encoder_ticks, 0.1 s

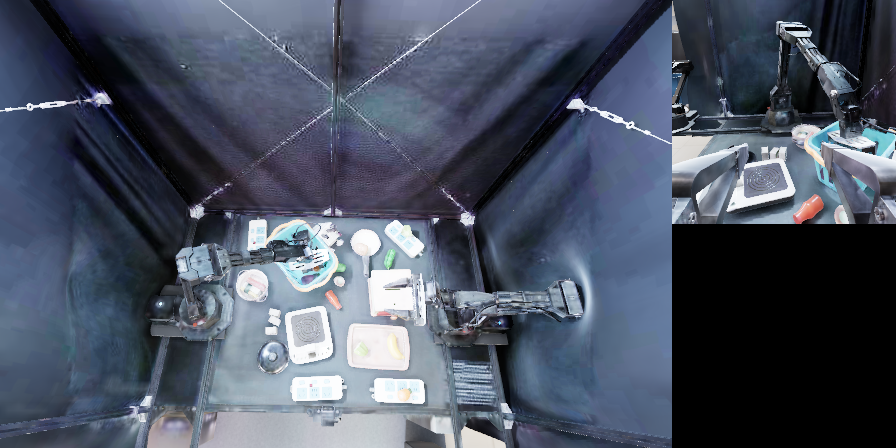R joints -1 -55 70 1 -15 1, 5 -170 285, 2 100 -2, 100 -2 -3, 62. L joints 24 16 18 2 40 -82, 177 61 45, 12 -22 -97, -22 94 -25, 31. Camera -223 3 1253, 44 -1 -90, 2 -100 2
2037,1422,2842,2064,1877,2056,62,2327,2234,2255,2076,2508,1113,31

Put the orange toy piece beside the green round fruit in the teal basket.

2037,1422,2842,2064,1877,2056,62,2330,2235,2256,2076,2506,1111,25
